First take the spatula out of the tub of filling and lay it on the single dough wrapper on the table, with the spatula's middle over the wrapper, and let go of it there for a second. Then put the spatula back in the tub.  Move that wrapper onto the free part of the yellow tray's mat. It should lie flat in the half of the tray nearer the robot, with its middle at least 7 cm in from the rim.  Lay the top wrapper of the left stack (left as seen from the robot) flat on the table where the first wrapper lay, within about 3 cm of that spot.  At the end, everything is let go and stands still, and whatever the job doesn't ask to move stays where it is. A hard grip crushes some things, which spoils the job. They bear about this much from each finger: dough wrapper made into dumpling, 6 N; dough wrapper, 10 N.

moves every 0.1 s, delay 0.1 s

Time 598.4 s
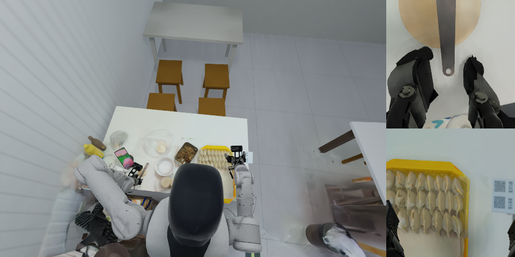C562 R576788356498558581600498504121e578782233 L406839321514594532592500461029e390700303

L499500501500500501472
L499500501500500501472
L501500500500500500484
L500500500500499500490
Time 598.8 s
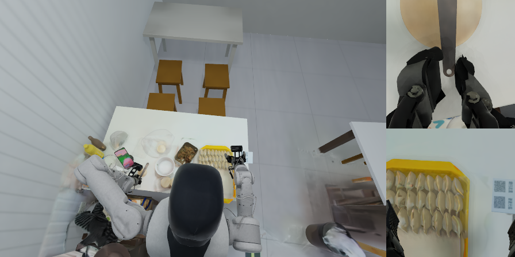C562 R576788356498558581600498504121e578782233 L406839321513594532592500461011e390700303

L500500500500499500490
L500500499500500500490
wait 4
L500492500
L500484500
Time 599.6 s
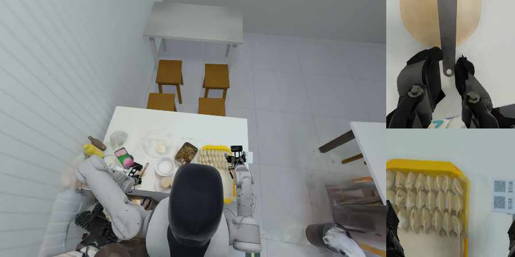C562 R576788356498558581600498504121e578782233 L406839321513594532592500462011e390699303

L503472502
L504464503
L506458504
L506457504e505458485
